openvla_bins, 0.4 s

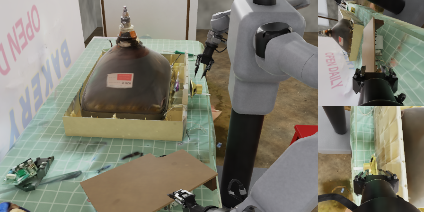R 205 -151 1638, -32 87 37, -95 -31 -9, 33. L 38 278 880, -45 7 89, 28 96 6, 57. Camera 843, 0 -85 -53

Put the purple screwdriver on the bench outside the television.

133 68 89 132 136 115 97 128 128 128 128 128 128 163
